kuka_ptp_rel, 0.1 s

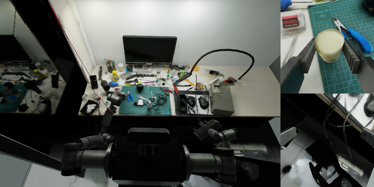R joints 114 -60 -73 -141 44 130 -19, 312 -398 131, 57 0 -82, 49 -80 34, 92. L joints -116 -107 110 -93 12 84 -7, 616 217 81, 62 -15 -77, -24 -97 0, 35. Camera -147 21 1200, 57 3 -82, 3 -100 -1

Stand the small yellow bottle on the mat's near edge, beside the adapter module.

L: PTP_REL {A1 0.61, A2 -0.88, A3 1.39, A4 -4.14, A5 0.05, A6 3.72, A7 0.87}
L: GRIP(0.0)
